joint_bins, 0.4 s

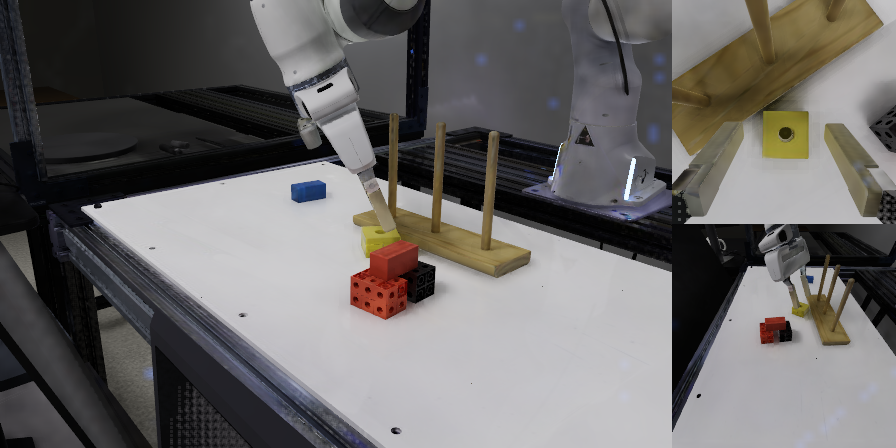R joints -29 26 20 -116 2 117 -114, 487 -49 62, -37 22 -90, 52 85 0, 76. Camera 1068 589 352, -58 -74 -34, -79 62 0

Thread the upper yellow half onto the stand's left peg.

129 132 127 128 127 132 128 252
